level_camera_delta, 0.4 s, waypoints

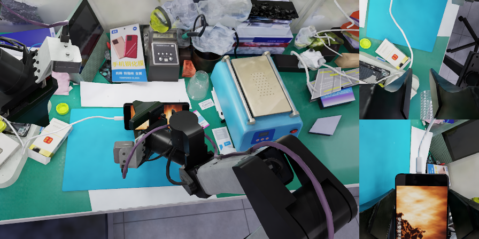R -17 649 351, -79 33 51, -6 -88 47, 78. L -183 504 271, 55 84 4, 33 -17 -93, 26. Camera 725, 12 87 48, 99 -14 0

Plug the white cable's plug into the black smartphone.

R501501504501501501459 L498499498500500501499
